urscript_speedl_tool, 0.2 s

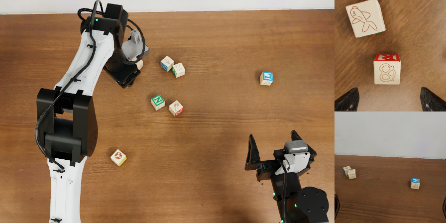R 265 705 234, -10 9 99, 99 -2 10, 100. L -107 832 461, 9 99 8, 72 -1 -70, 67. Camera 888, 3 92 39, 100 -3 0

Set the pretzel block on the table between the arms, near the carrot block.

speedl(in_tool([0.000, 0.000, 0.000, 0.00, 0.00, 0.00]), a=5) # right
rq_move(1) # right
speedl(in_tool([-0.001, 0.002, 0.004, 0.00, 0.00, 0.00]), a=5) # left
rq_move(87) # left
